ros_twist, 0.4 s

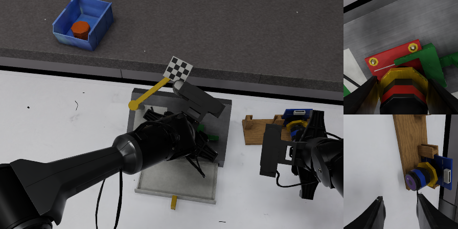R 429 -233 112, 58 1 -82, 82 2 58, 31. L 442 5 91, 58 1 -82, -33 -91 -24, 47. Camera 18 -46 758, 57 10 -81, 18 -98 0

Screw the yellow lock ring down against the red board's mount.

right_twist: {linear: {x: 0.000, y: 0.000, z: 0.000}, angular: {x: 0.00, y: 0.00, z: 0.00}}
right_gripper: {position: 0.030}
left_twist: {linear: {x: 0.000, y: -0.001, z: 0.001}, angular: {x: -0.16, y: -0.09, z: 0.28}}
left_gripper: {position: 0.036}
